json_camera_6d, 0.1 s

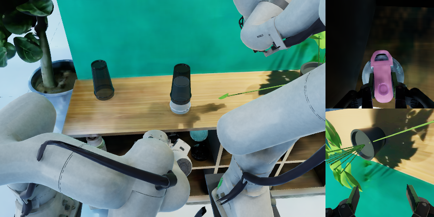R 425 -232 996, 60 34 73, -79 43 44, 87. L 6 211 1279, -19 0 98, 97 -16 19, 34. Camera 1092, 0 -73 -68
{"right": {"position": [0.425, -0.232, 0.996], "rotation": [0.166, 0.836, -0.524, -0.785, 0.434, 0.443], "gripper": 0.087}, "left": {"position": [0.006, 0.211, 1.279], "rotation": [-0.154, -0.988, -0.032, 0.969, -0.157, 0.191], "gripper": 0.034}}

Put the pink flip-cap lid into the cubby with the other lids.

{"right": {"position": [0.425, -0.232, 0.996], "rotation": [0.165, 0.836, -0.523, -0.786, 0.432, 0.443], "gripper": 0.087}, "left": {"position": [0.010, 0.207, 1.288], "rotation": [-0.187, -0.982, -0.032, 0.960, -0.190, 0.207], "gripper": 0.000}}
